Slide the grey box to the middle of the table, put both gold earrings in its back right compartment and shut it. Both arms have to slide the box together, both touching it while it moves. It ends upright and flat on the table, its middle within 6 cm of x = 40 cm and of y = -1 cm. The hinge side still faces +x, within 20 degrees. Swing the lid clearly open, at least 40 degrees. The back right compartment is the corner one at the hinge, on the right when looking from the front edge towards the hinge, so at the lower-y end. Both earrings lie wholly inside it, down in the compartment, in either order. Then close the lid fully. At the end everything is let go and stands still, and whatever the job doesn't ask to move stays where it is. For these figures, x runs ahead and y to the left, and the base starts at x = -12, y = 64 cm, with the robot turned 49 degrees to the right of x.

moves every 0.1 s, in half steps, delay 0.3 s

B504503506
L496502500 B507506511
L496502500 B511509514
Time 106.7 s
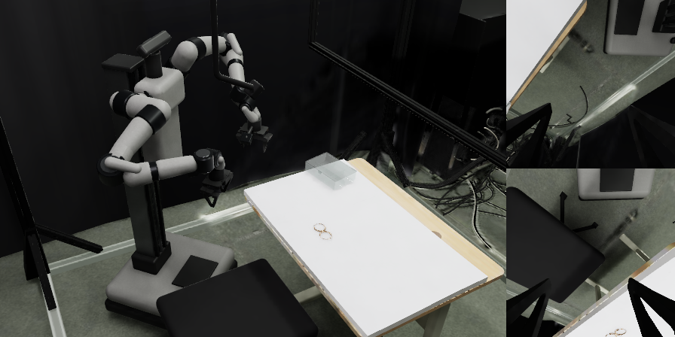C534 R468770605501600501538499593089e391714570 L500771689498600501406498535089e469683760

B514511517
B515512517
B515512517
B515512517
B515512517
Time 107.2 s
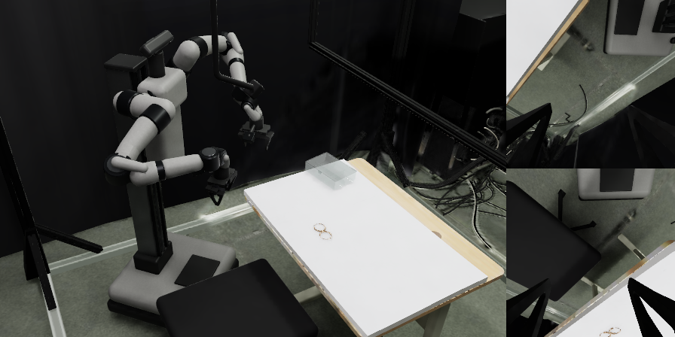C534 R472770607501600501535499594090e395714571 L502771693498600501406498533089e469683762

B515512517
B515513517
B514513517
B514513517
B514512517
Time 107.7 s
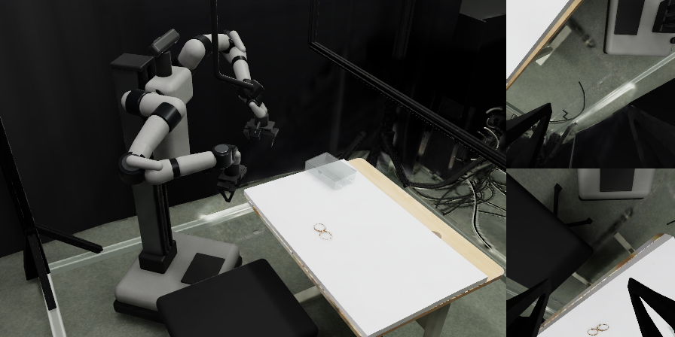C534 R481770613501600501531499595090e407714573 L507771700498600501404498528089e471683767

B515512517
B515512517
B515512517
B515512517
B515512517
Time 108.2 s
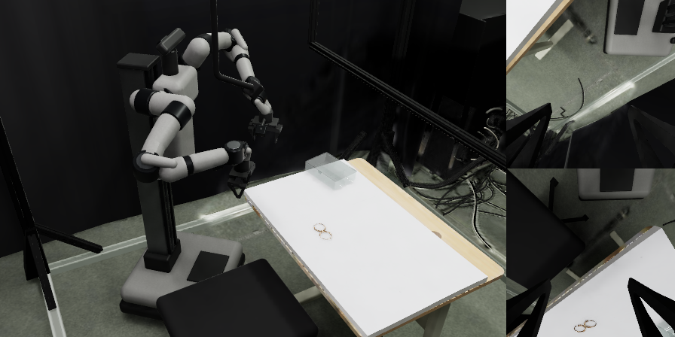C534 R490770619500600501526499596090e417714575 L512771707498600501403498524089e473683772

B515512517
B515512517
B515512517
B515512517
B515512517
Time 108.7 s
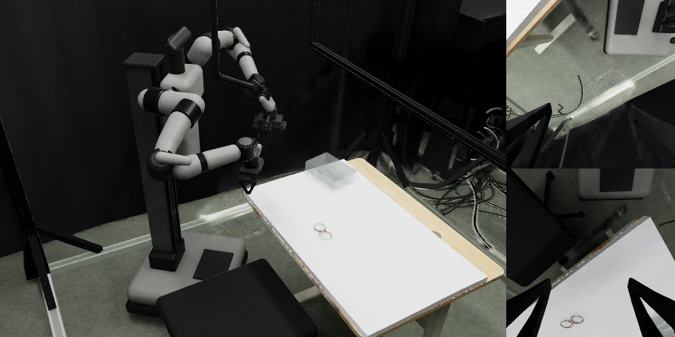C534 R498770625500600501522499598090e428714578 L516771714498600501402498519089e475683778

B515512516
B515512517
B515512517
B515512517
B515512517
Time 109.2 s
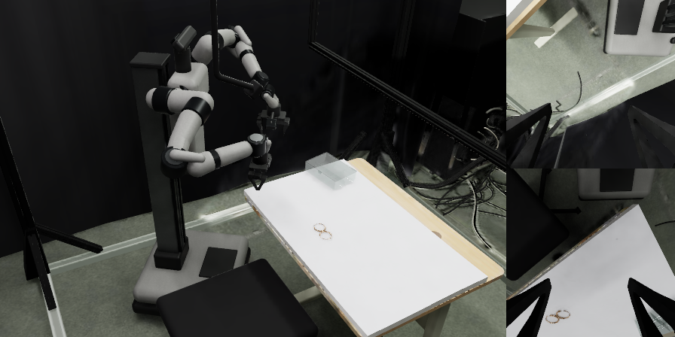C534 R506770631500600501518499598090e438714581 L521771721498600501401498515089e476683783

B514512517
B514512517
B516508513
B517504509
B519501506
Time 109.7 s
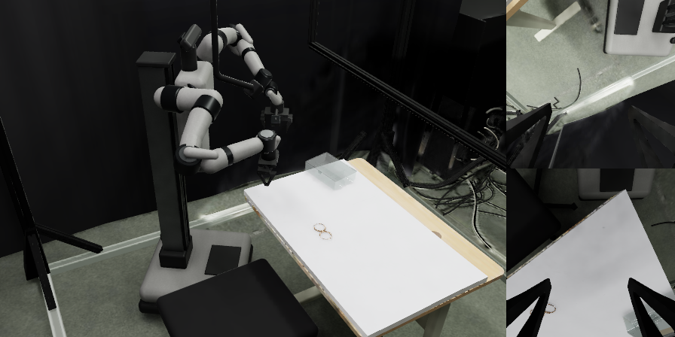C534 R514770638500600501513499599090e448714585 L524771728498600501401498510089e477683788

B519499504
B519498504
B519498504
B519497504
B519497504
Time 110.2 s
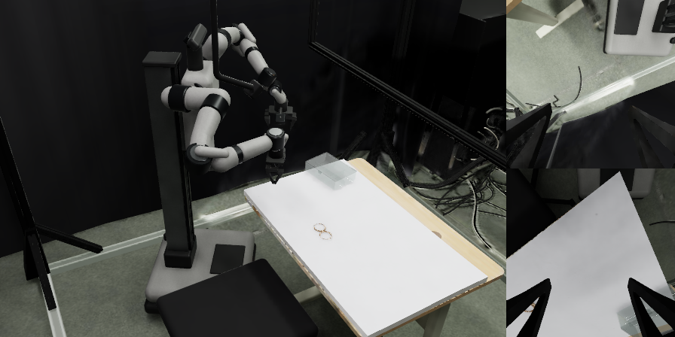C534 R521770641500600501511499599090e456714586 L529771731498600501400497508089e480684789

B519497504
B520497504
B520498504
B520498504
B519498504
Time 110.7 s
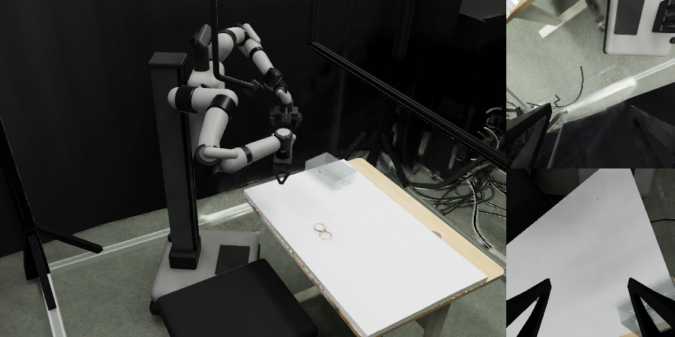C534 R527770640500600501510499600090e463714584 L534771730498600501400497507089e485684788

B519497504
B519497504
B519497504
B519498504
B519498504
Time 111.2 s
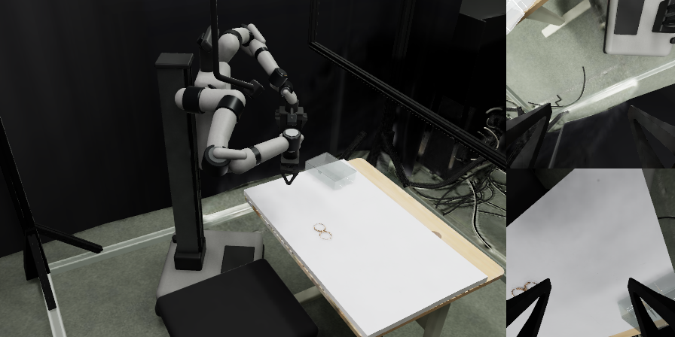C534 R534770639500600501509499600090e470714583 L540771730497600501400497506089e490684787

B519498504
B519497504
B519497504
B519497504
B520498504
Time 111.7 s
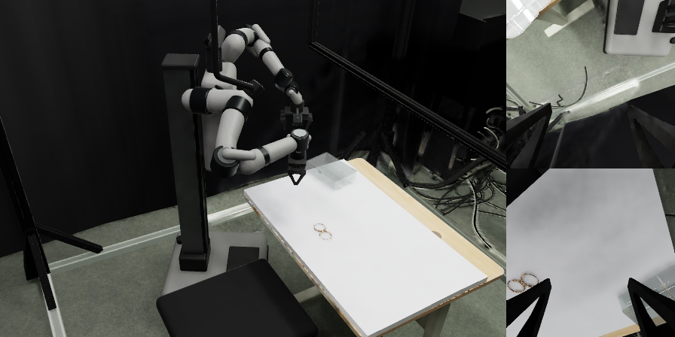C534 R541770639500600501508499600090e478714582 L546771729497600501400497505089e495684786

B520498504
B520498504
B514498503
B509499502
hold
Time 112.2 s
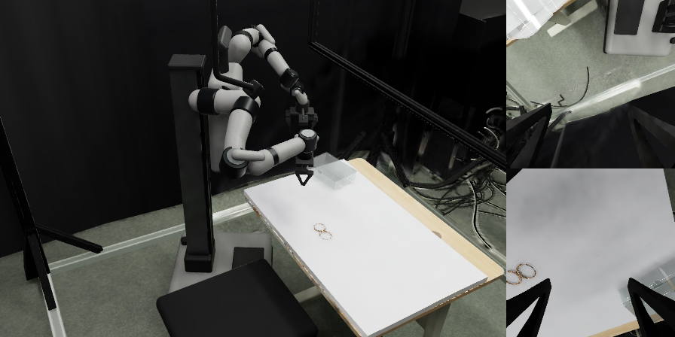C534 R547770638500600501507499600090e485714581 L551771729497600501400497504089e500684785

hold
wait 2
R506504502502508502500 L504502498496500500500
R510508504504516504500 L506506498492498498500
R518512505504524506500e510490500 L510510496488496498500
R520514509506526506500e512484502 L510512500488496498500
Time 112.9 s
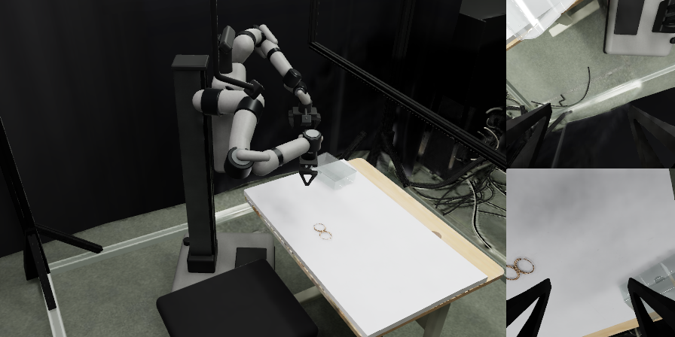C534 R550770638500600501507499600090e488714580 L554771728497600500400497503089e502684785

R534512509508536506494 L516518495482494499494e494492500
R544514506510546506494 L520522495476492497494e494492502
R537524517512550510493e512510508 L528522495472490495492
R533526521514550512500e516504507 L534520489468490495500
R541520517512550510495 L526534493468488497493
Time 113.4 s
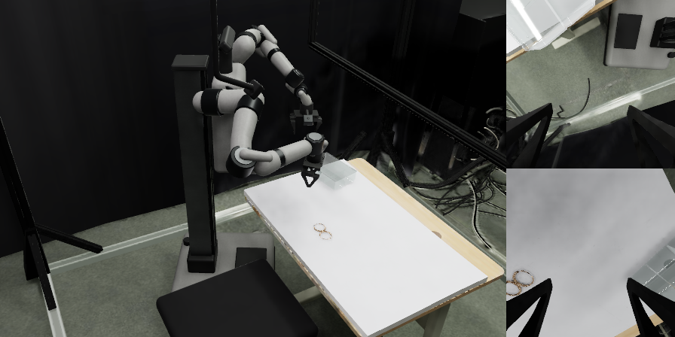C534 R556773639496600506532495595085e490713581 L556774726498599487400498501085e501685786

R550512512512550508500 L524534493468490497500
R541518521514548510495 L526532491466490497494
R539522521514550510500e516516513 L530530493466488497500
R537526523514550512494e516514513 L526532493468488497493
R539522519514550512500 L526532489466490497495
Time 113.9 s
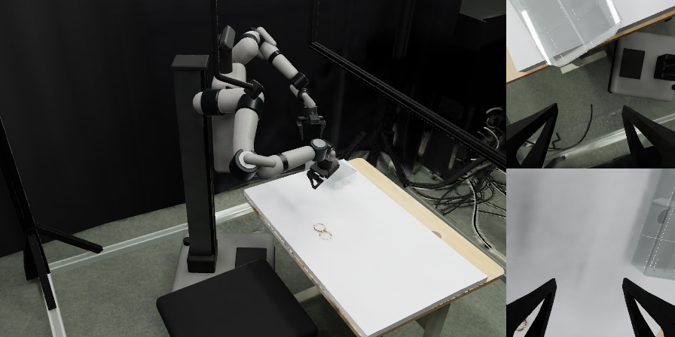C534 R563779642493598517567492574077e492717583 L563779723504593463400501494075e499687788

R549512518514550508495 L526528485466490497493
R543518521514548508500 L523526483466490495500
R539520519514550510495 L517522483468492497494
R533522519514550512500 L516520485472492497500
R527520521512546510495 L515524477484494499500
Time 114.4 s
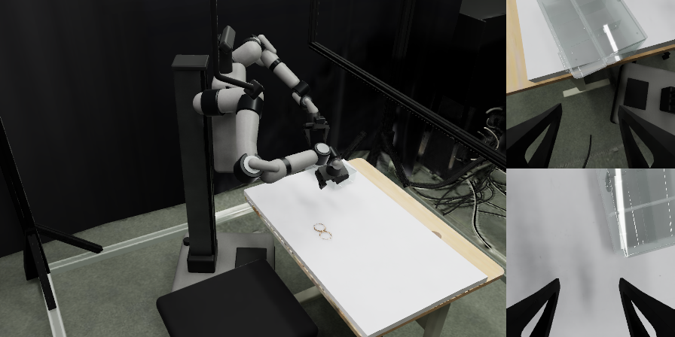C534 R573785646495595532594494533068e496724588 L570786721512576436401502484064e500697788

R525518521512544508500 L515528469494498500500
R521526533508526504500 L513524466
R517536543504508502500 L509518472
R507530540 L505514482
R507514528 L504510488
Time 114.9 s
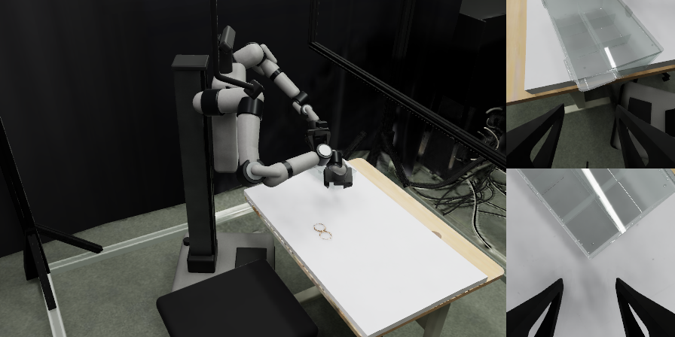C534 R580789650502591541600500496061e498732593 L573792717515565426402500480060e502706787

R510500508 L504506496
R508500502 L502504500
L502502502
L502502502
L502502502
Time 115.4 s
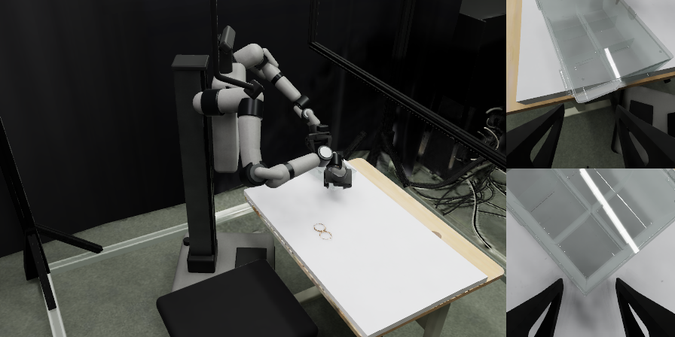C534 R581795657502590543600502493061e500737598 L574794712515565425402500480060e503710785

L502504502
hold
hold
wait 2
R500500506 L502500494
R498500514 L504500486
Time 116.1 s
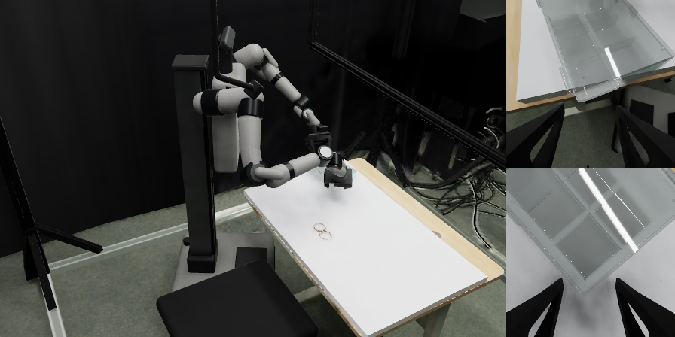C534 R582795657502590543600501493061e500737599 L575794712516565426402500480060e503710785

R499500524 L503500476
R499500528500502500500 L505500470
R501498526 L503498472498504498500
R501500520 L501496476
R502500514 L499496482
R498502514 L499496484
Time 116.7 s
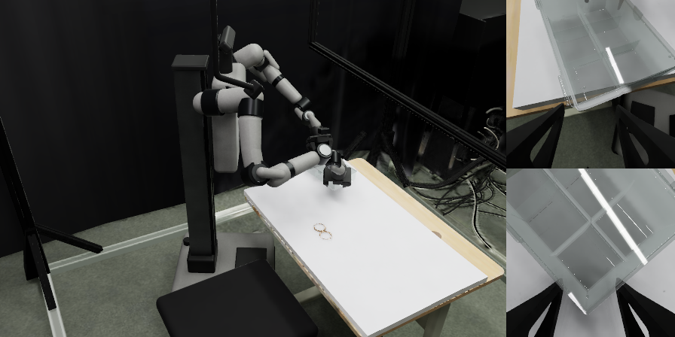C534 R581796661502591542600502491061e501738600 L576795709516565426402500479060e504712784

R496504510 L500498488
R496502508 L500496488
R494502508 L500496490
R494502508 L500496490
R494502508 L500496490
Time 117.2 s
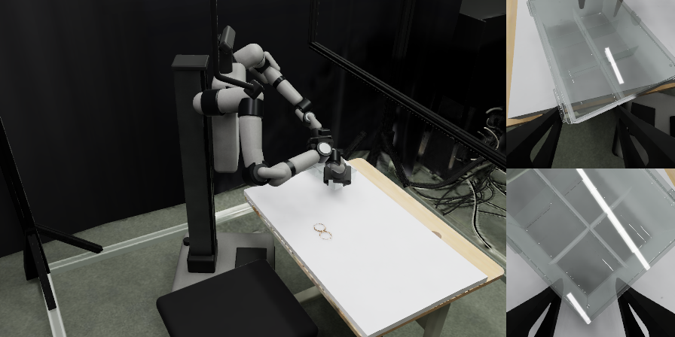C534 R582796663504591542600500491061e502739601 L576796707516565426402500480060e505713783

R494502508 L500496492
R494502508 L500496494
R494500508 L500496496
R496500506 L500496496
R496502504 L500496496
R496502504 L500498496
R496502504 L500498496
R496502498 L502498490
R498502492502500500500 L501498484
R497502478502502500500 L505498472500502500500
R497502470 L505498462500504500500
R495502458502504502500 L508498454498506500500
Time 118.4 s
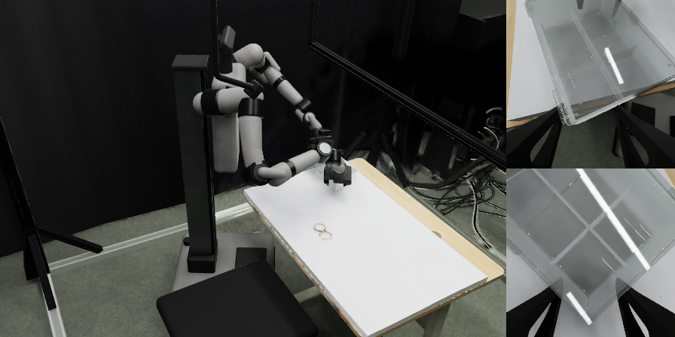C534 R583796662504591541600500490061e502738601 L576796706515565426402500480060e506713783

R494502454502504502500 L510498452
R494502452500504502500 L512500450500504500500
R494500452500504500500 L512500452500506500500
R494500452502504500500 L514500450500506500500
R493502454502504502500 L512500450500506500500
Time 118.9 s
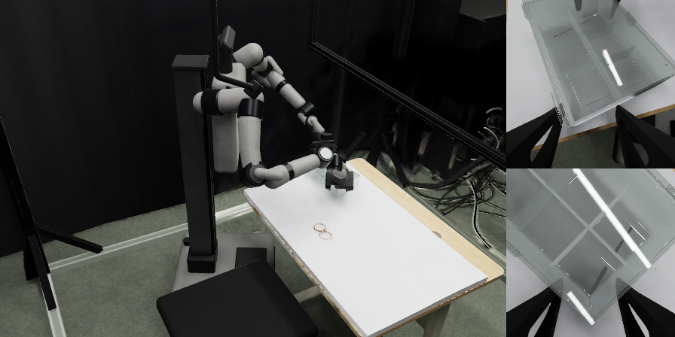C534 R583796654506591542599500487061e500737598 L577795697513565425402500483060e508717780

R495500454 L512500452
R495502454502502502500 L510500450500506500500
R493502454502504502500 L510500448500506500500
R490504452 L512500450500506502500
R493502454502502502500 L512502450
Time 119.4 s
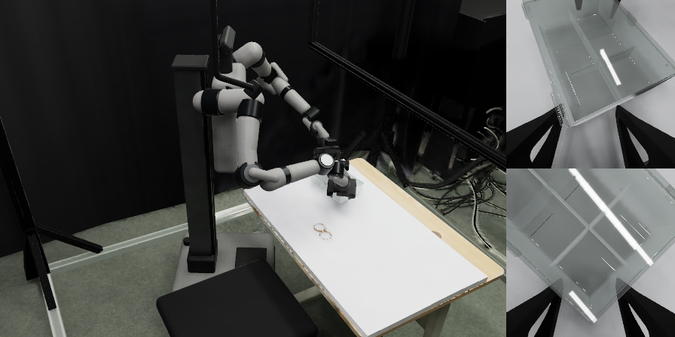C534 R584796641508591541598499482061e496735594 L580795684510565425401501487060e514722773

R493502454502504502500 L512502450500506500500
R493502454 L510502448
R493504454502502502500 L510502450500506500500
R495502454500504502500 L510502448
R493502454 L510502450500506502500
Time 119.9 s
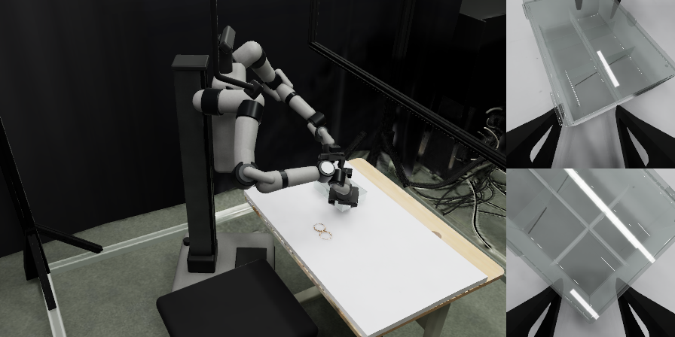C534 R584796628510591541597499477061e493733591 L582795671506565424400500492060e519727765

R493502454502502502500 L510502450
R493502454502504504500 L510500450500506500500
R492502452 L510500448
R492502452502502502500 L510500448500506500500
R492502452502504502500 L510500448
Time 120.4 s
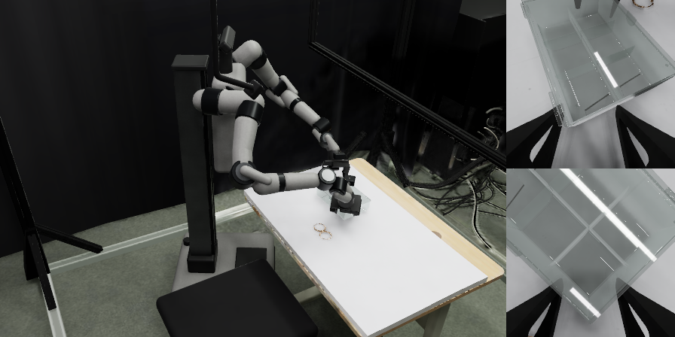C534 R585796616513591540596499473061e491731589 L585796659503565424400500497060e524730756

R493502454 L512500450500506502500
R495502454502504504500 L514500450
R494500452 L514498448500504500500
R494498452500504502500 L510498446498504500500
R497498454 L512498446498506500500
